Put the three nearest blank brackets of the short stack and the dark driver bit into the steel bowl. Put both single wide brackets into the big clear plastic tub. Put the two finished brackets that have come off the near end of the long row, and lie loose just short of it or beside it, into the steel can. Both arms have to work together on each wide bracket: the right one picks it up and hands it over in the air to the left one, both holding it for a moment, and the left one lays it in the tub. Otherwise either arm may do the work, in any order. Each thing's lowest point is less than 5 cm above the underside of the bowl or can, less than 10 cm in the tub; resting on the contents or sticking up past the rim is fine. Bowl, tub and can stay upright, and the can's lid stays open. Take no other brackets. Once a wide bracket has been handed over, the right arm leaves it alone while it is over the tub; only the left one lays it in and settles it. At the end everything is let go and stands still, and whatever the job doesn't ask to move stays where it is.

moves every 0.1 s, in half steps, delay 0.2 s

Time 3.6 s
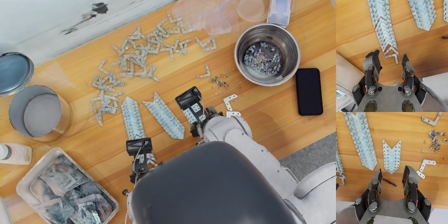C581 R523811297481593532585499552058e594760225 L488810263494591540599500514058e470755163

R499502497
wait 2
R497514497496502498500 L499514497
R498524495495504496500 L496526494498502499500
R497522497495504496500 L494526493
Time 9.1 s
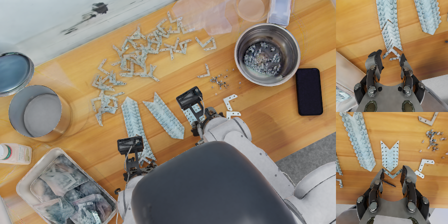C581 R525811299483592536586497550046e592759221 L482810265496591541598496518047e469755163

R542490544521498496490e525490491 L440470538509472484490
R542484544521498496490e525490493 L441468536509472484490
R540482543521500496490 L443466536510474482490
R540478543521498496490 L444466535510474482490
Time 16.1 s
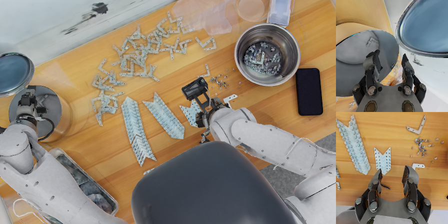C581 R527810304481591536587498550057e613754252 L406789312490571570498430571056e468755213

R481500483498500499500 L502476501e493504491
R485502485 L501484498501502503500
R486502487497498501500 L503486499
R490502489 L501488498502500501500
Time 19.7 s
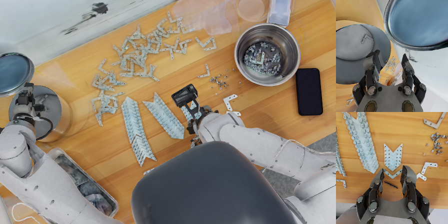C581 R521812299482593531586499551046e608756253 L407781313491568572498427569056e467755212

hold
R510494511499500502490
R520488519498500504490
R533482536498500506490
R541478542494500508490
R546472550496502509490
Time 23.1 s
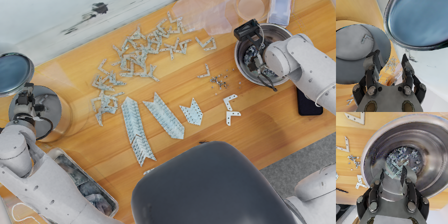C581 R566811343485596524586501551046e628734272 L407781313491568572498427569056e467755212

R499512506
R500510504
R499508502501500498514
R500506504501500498512
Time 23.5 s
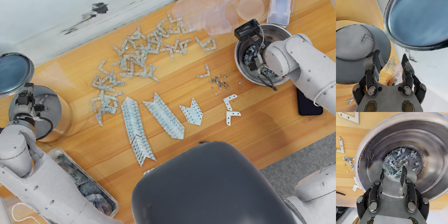C581 R567813344486596524586500551046e627735272 L407781313491568572498427569056e467755212

R499504502500500500509
hold
hold
hold
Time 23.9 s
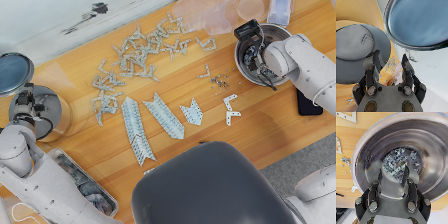C581 R567814344487596524586499551057e627735272 L407781313491568572498427569056e467756212

R492484494501500503500 L515498491502508505500
R485468489500500504500 L527496483502516512500
R481450483500500504500 L543496471499524517500
R480442481499500506500 L552494466500528520500
R475436476499498506500 L556496461501530522500
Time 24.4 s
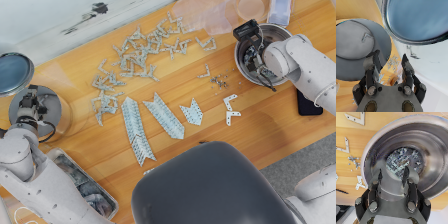C581 R565810343485596524586501551057e628734272 L411780310493567574508427568056e468757208

R475436476499500506500 L556498461501530522500
R481456483 L540500473501520513500e496506448
R482456481500500504500 L539504475501518513500e493504449
R474448474498500506500e516470509 L546506470500524520500
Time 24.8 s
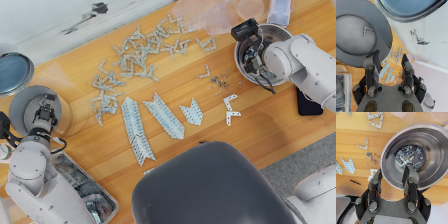C581 R560798339480595523586505550057e631730272 L421779304498566575532429563056e470759197

R479456482e514468513 L539506475499520513500
R481468483501498503500 L540512473500522515500
R472470475499500506500 L549514467502528520500
R464478467499500508500 L561524459499532522500
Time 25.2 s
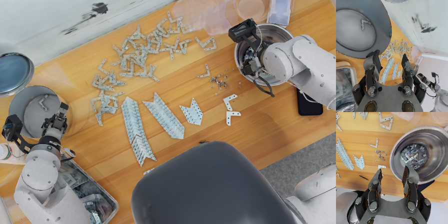C581 R556790334477595522586509550057e633726273 L428780299501566576548433557056e469759187

R465490465499500508500 L559524460501532522500
R463506465499500508500e502502496 L559524460501532522500
R463514465499500508500e498506495 L559526458499532523500
R466522463498498506500 L559528460497532523500
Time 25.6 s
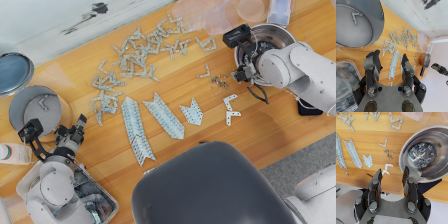C581 R549786329472594522586514550057e634726272 L440784291508565576570442543056e470758176

R465524465499500506500 L558530462496532520500
R464530463 L556532461492532518500
R466532463500500500500 L555534463489530519500
R465532465502498496500 L555534463489530519500
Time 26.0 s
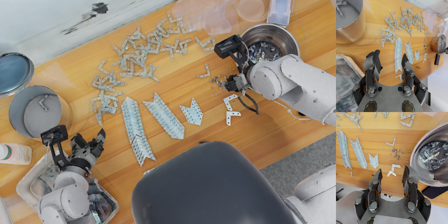C581 R543790323469592522585517549057e632729271 L451789284514568572586455526056e469755165

R463528469503498497500 L557534464489532519500
R463528469503500497500 L555536463489532519500
R463530469504500495500 L557536464490532518500
R461530468505500493500 L558534462490532518500
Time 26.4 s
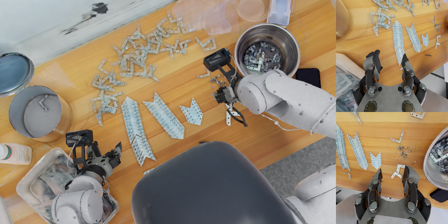C581 R537797316471593524586514550057e628734270 L462796276518576563595470509056e465753160

R462530466504500495500 L558532462489532519500
R462528466504498495500e464540489 L560528462489532519500
R464528467505500493500e460542487 L560526462490532518500
R473516476 L538514477493518510500
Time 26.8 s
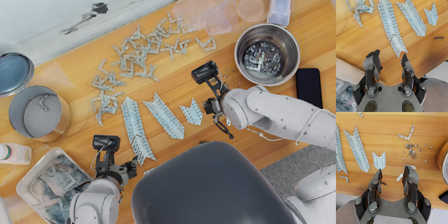C581 R531803311476593528586507550057e623740270 L472803268519583553598484489056e461752157

R475512478501500498500 L532510481494516508500
R478512484 L535510480495518511500
R475516476502498496500 L537512479495520511500
R486508487e480520485 L523506488497512507500
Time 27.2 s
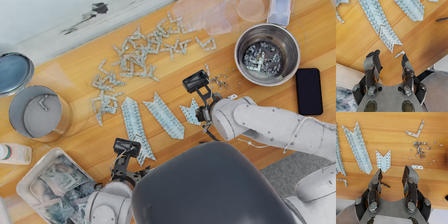C581 R526807306479593530587504550057e618746268 L480807263519587545597492476056e460751157

R485506489e480522481 L517506492498510506500
R487508490500502500500 L517506490498510506500
R488508486 L517508490498510506500
R490506489501500498500 L515506491498508506500
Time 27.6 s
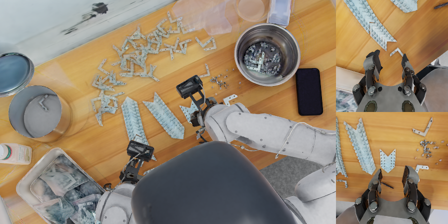C581 R523809304480593531586501550057e614749267 L485808260518589541594496467056e459751157

R490504493 L512506492498506506500
R490504493e485516480 L511504494498506504500
R492504494501500498500e482518475 L511504494497506503500
R491506490 L511506494498506504500
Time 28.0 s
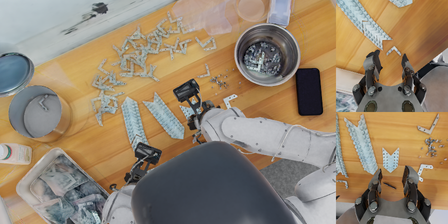C581 R521810302481593532586500550057e612751266 L488810258517591539593499462056e459751157

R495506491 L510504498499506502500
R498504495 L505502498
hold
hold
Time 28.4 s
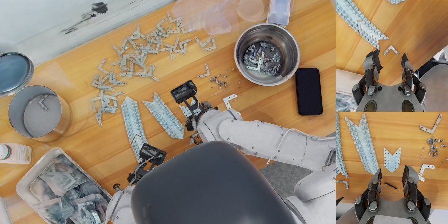C581 R520810301482593532586500550057e610753263 L490810257517591537591500459056e459752158

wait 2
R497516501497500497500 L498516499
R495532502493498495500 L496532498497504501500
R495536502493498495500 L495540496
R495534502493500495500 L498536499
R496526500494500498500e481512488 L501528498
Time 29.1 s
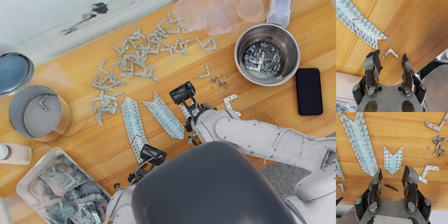C581 R520815301484594529586499551057e608754263 L490814256517592536590500457056e459752158

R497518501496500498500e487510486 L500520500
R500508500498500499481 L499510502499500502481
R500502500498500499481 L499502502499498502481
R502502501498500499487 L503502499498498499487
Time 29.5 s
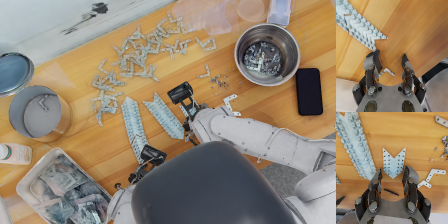C581 R519819301485595527586499551054e605756261 L489819256517592535590500457053e458752159

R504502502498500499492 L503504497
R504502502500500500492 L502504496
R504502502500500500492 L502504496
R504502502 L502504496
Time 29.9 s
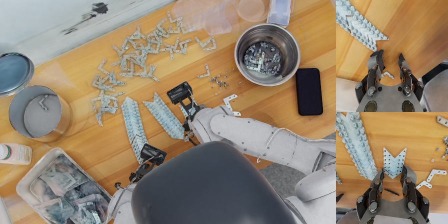C581 R519819301485595526586499551046e605756261 L489819257516592535591500458038e459752159

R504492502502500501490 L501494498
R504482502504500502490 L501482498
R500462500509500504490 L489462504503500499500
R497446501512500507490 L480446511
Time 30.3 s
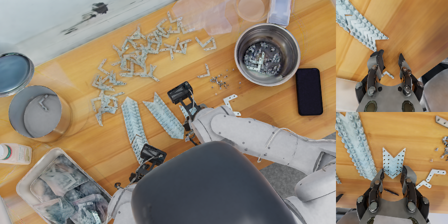C581 R520819301485595526586499551046e605756261 L489819256516592535591500458037e459752159

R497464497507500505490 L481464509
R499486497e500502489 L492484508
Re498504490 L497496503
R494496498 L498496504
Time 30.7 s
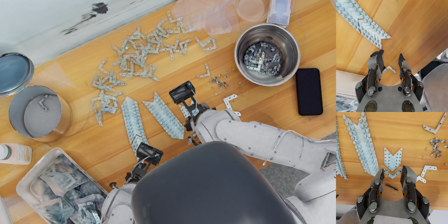C581 R520812301483593532586498551046e608754261 L487812257517592535591499458037e457752159

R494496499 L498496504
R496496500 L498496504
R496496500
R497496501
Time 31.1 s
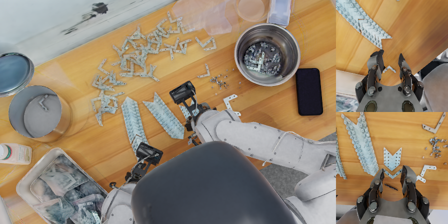C581 R520812301483593532586498550046e608755260 L487812257517592536591500458037e457752159

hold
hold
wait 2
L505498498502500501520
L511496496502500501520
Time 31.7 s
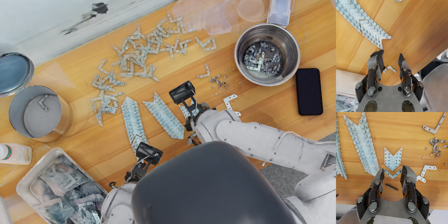C581 R520812301483593532586499551046e607755260 L487811257517592536591500458037e457752159

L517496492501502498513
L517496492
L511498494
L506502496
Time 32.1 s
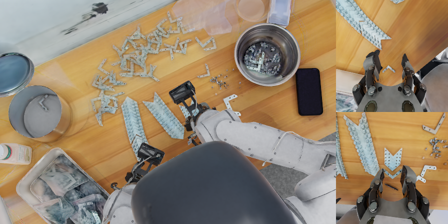C581 R519812301483593532586499551046e607755260 L488810257517591537590500457056e458752158

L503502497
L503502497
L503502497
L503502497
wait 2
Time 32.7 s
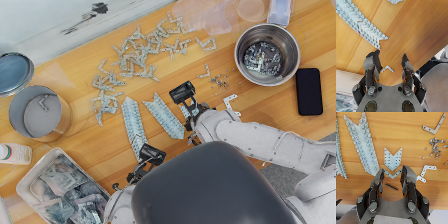C581 R519812301483593532586499551046e607755260 L489810256518591537590500457056e458751158

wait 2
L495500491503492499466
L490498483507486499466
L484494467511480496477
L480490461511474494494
